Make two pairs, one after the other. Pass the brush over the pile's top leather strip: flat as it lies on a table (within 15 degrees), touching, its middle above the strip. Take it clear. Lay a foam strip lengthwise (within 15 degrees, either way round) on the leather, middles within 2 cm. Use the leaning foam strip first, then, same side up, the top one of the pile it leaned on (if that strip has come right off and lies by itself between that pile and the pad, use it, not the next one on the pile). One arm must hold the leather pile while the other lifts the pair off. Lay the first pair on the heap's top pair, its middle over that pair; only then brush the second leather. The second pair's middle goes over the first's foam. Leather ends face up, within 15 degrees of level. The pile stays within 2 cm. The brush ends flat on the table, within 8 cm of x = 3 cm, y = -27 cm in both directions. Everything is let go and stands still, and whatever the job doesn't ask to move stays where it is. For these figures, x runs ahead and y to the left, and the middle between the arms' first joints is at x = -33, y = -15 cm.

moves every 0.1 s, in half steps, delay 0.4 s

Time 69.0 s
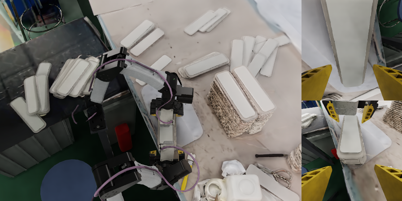C559 R514797368505552586600493499094 L515795409497600499400497499093

R531494534500510493500 L504506499
R527494535498510491500 L504508499
R526500528500508493500 L504508499
R525506519498510494500 L502508499
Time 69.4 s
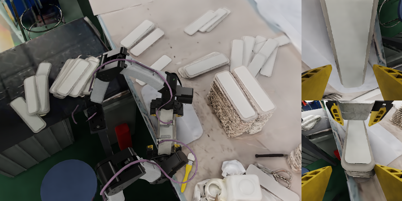C559 R511799376500551586600496503094 L514796409497600499400497499093

R525510516498508494500 L502510499
R521510511498508494500 L502512499
R518510507498506494500 L502512499
R517506502496506495500 L500512500
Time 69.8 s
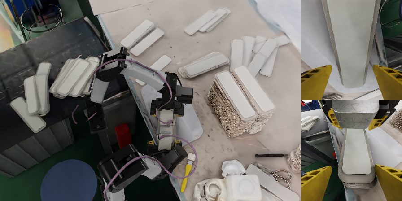C559 R512799380501551586600495502094 L515796409498600499400498500093

R516504501496506495500 L500512500
R513502500496506495495 L500512500
R513502500496506495495 L500510500
R513502500498506497495 L497510500
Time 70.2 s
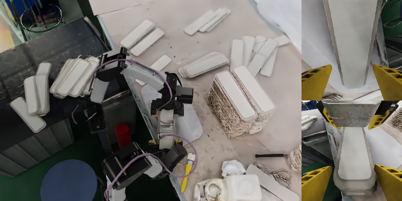C559 R513800382502550586600495501094 L515796409499600499400499500093

R512502499498504497495 L498510501
R510502500498504497495 L498510501
R509502498499502498495 L498510501
R507502500499502498495 L498506501
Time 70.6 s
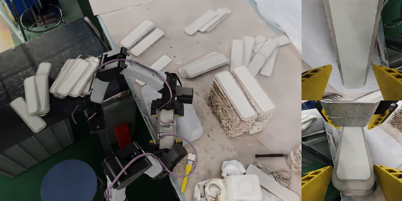C559 R513801382503551586600494500089 L515796409499600498400499499093

R504500499499502498495
R502500499500500500495
R502500499500500500495
R502500499500500500495
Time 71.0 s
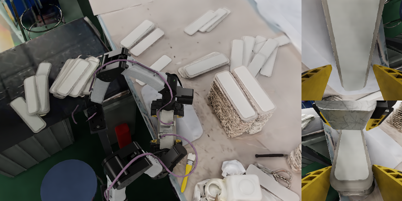C559 R514801382505551586600493499083 L515797409498600498400498499093

R502500499500500500509
R502506499
R502510499
R502510499
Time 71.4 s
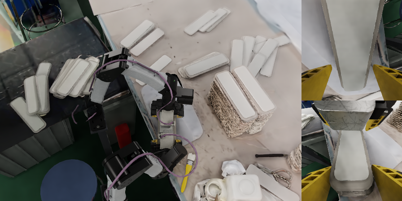C559 R514801382505551586600493499081 L515797409498600498400498499093

R502510499
R500510497
R499510496
R499510496
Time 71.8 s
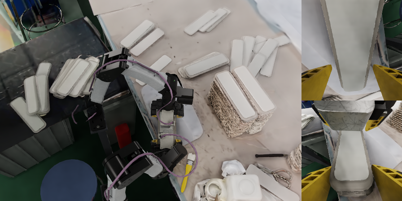C559 R514801383505551586600493499081 L515797409498600498400498499093

R499510496
R498510497
R496510495
R496510495
R496508495
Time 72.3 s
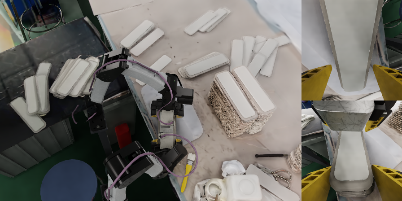C559 R515801383505550586600492499081 L515798409498600498400498499093

R496508495
R496508495
R496508495
R496508495 L500500500
